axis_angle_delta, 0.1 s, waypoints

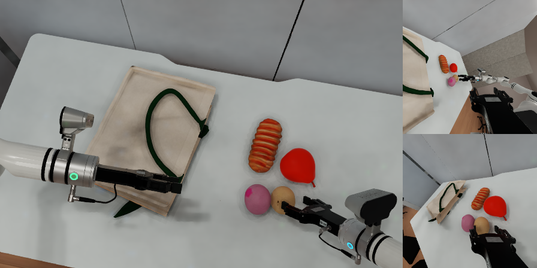R 360 -144 55, 39 58 -71, 41 -80 -43, 63. L 312 125 258, 6 -98 -21, -33 -21 92, 63. Camera 178 48 932, 33 6 -94, 18 -98 0

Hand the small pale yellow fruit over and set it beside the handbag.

right position: 0.4 1.2 -1.2; rotation: 0.07 -0.44 0.90 13.9
left position: 0.0 0.0 0.0
